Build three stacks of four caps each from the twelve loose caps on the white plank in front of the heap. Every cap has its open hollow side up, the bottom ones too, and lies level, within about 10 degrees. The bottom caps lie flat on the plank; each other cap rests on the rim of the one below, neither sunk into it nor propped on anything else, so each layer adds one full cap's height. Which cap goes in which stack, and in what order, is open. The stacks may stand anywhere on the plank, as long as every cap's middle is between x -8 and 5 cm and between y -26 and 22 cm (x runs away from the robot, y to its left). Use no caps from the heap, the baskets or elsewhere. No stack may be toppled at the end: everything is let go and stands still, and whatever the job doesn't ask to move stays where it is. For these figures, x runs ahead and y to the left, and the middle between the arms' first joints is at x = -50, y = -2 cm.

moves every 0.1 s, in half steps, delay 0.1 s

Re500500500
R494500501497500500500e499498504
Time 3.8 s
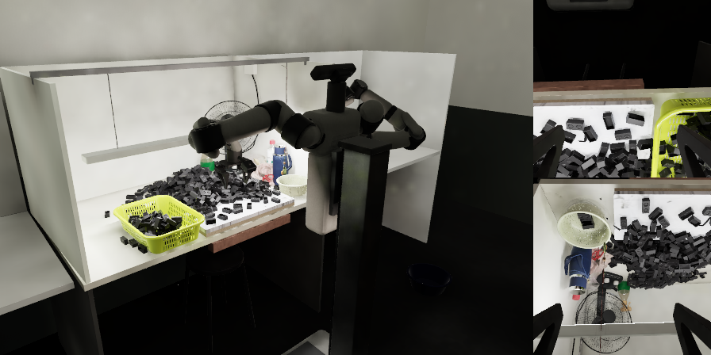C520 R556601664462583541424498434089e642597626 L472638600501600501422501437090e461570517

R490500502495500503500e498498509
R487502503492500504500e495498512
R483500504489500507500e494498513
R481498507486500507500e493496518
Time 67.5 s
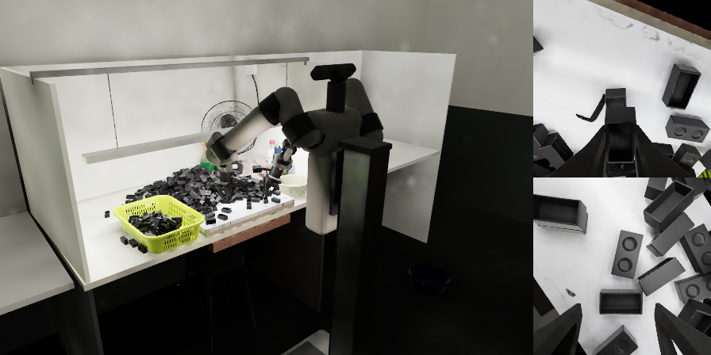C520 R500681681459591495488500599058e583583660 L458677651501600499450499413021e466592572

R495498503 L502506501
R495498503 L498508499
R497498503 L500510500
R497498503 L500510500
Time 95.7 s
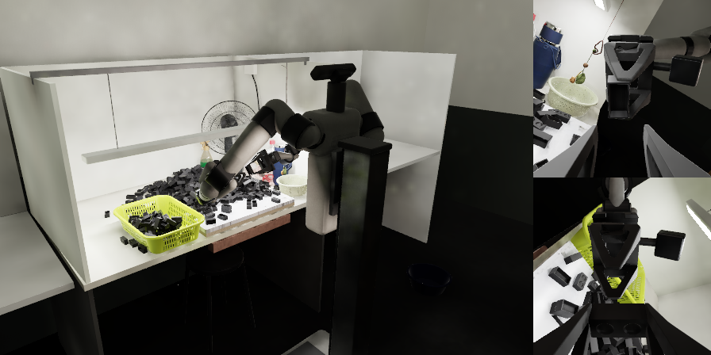C520 R482642657423523440454415526042e579589659 L476645652571482568552450431036e465608544

L510490516
L511490515
L511494512
L512494510
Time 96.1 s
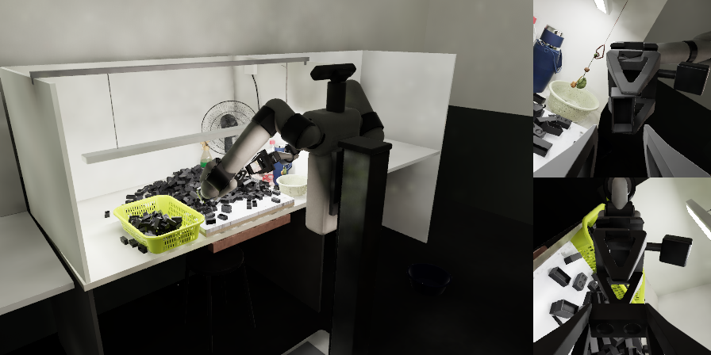C520 R482642657423523440454415527042e579589659 L477643655571481568553450432036e465608545

L514494509
L515496507
L515496507
L513496506
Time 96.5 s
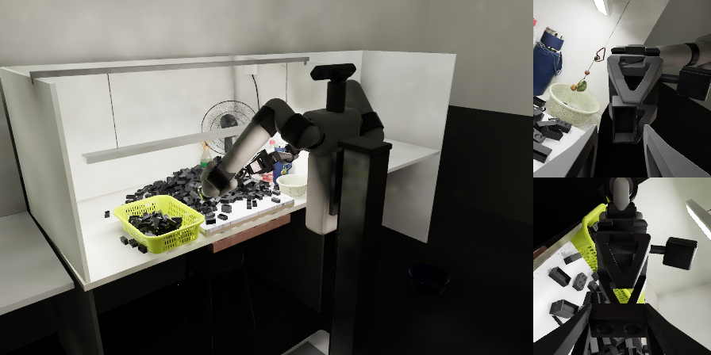C520 R482642657423523440454415527042e579589659 L478642657570481568553450432036e465608546

L513498506
L513498506
L515500504
L515500504
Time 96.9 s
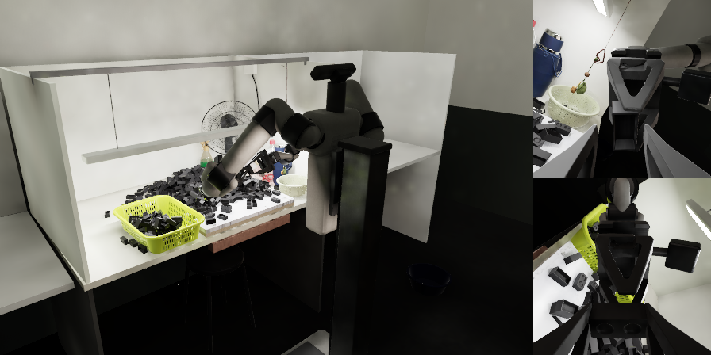C520 R482642657423523440454415527042e579589659 L479642658570481569553450432036e466608547

L516500506
L518500507
L517500504
L517500504
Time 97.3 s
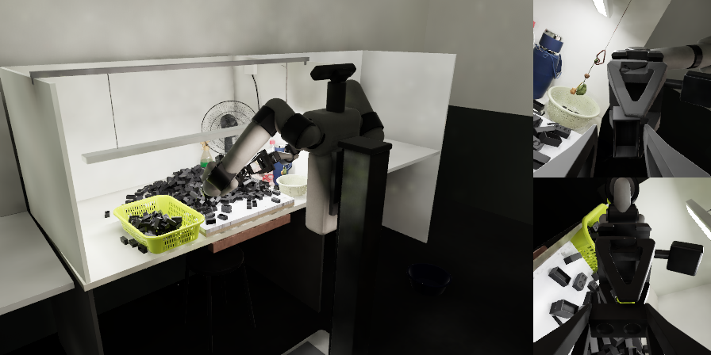C520 R482642657423523440454415527042e579589659 L480641660570481569553450432036e466609548

L516500503
L514500502
L511500499
L510502498
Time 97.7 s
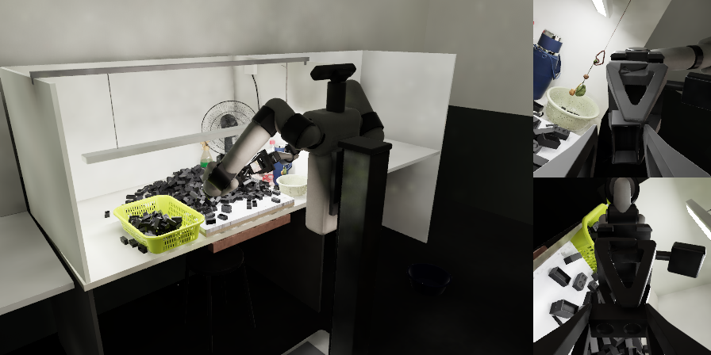C520 R482642657423523440454415527042e579589659 L481641660571481568553450431036e466609548

L510502498
L508502499
L508502499
L507502498
L506502499
L507502498
L506502499
L506502499
L506502499
L506502499
L504502498
L504502498
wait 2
L505502497500500500495
L504502495500500500495
L503502497500500500490
L500502497499498502490
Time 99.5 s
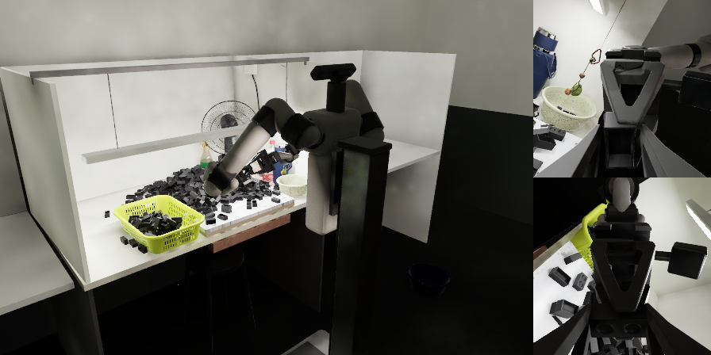C520 R482642657423523440454415527042e579589659 L483641660571481567552450431030e466609548

L498502496499498502490
L498502496500500500490
L500500497500500500490
L498502496500500500490
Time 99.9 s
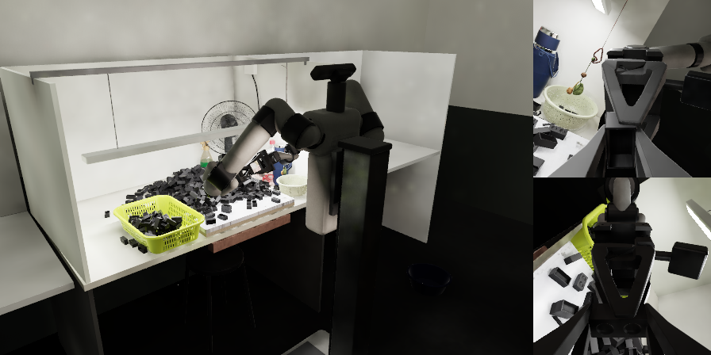C520 R482642657423523440454415527042e579589659 L483641660571482568553450432021e466609548

L500500497501500498495
L500500497501500498495
L500500497500500500495
L498502496500500500505
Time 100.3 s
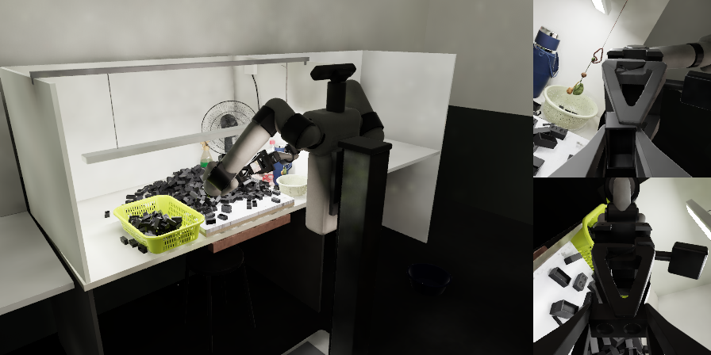C520 R482642657423523440454415527042e579589659 L483641660571482568553450432021e466609548

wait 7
R500500500500500500517 L491504490
R500500500500500500517 L483506483
R500500500500500500511 L477506478
L485500490
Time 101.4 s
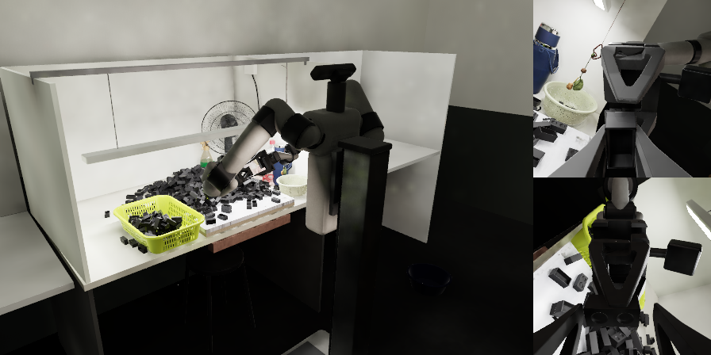C520 R482642657423523440454415527057e579590659 L482643658571483568553449432021e465608546

R509496508 L489494491504504511500
R518494515 L492490488506508521500
R523492516 L489492485507508526500
R525494520494510492500 L490490484507510529500
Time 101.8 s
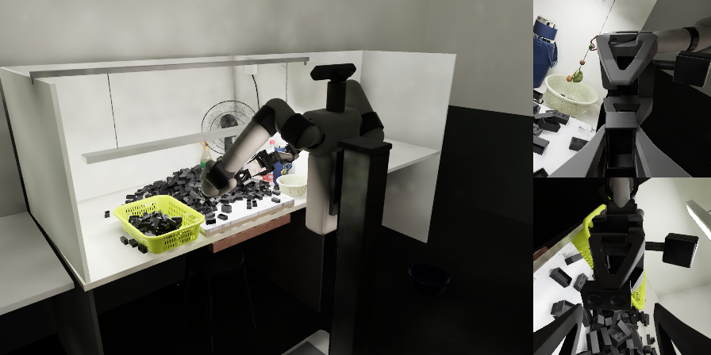C520 R483642657424523440454415527057e580589659 L480644654575488566555455430021e465606545

R524496525488520483500 L494490482507514532500
R519502518493516484500 L495490488505510525500
R512504517493516486500 L493494489506510524500
R510514519488520483500 L493500486507514529500
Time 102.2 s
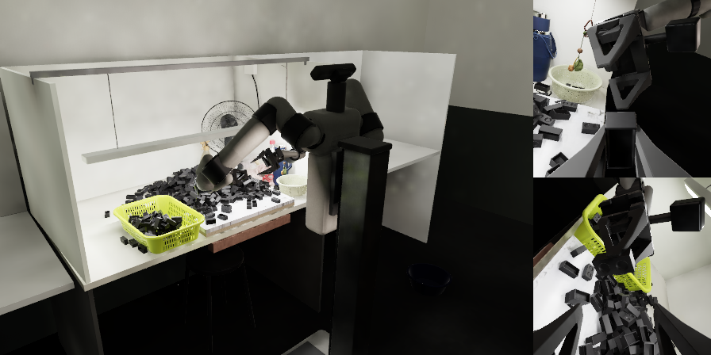C520 R487642662419526447450422538057e585584660 L478643651580501560557468424021e462602544

R512516510492514485500 L492500488505510522500
R510516513492516485500 L488500493504510524500
R503518513488520483500 L486508488504514529500
R504516508492514485500 L487502494505512522500
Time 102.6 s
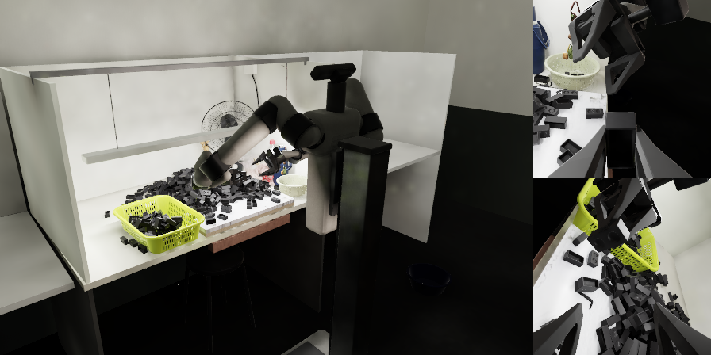C520 R488646665416531456448431551057e588582660 L478645648583514553555481419021e461599544

R504518508492516485500 L481506497505510522500
R501522511490522481500 L481512497505514528500
R503518505492514485500 L486504501505510522500
R503518505490514487500 L485498508506510524500
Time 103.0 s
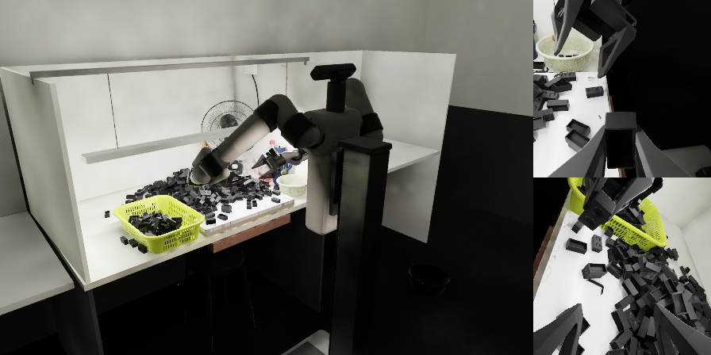C520 R488650667415538465448442562057e590579660 L475649645584528546550491414021e461597545

R501524508487520481500 L482504506507514529500
R502520501490516484500 L484500507506512521500
R500516503492516485500 L484500510506512521500
R499520510488520483500 L482508509505516528500
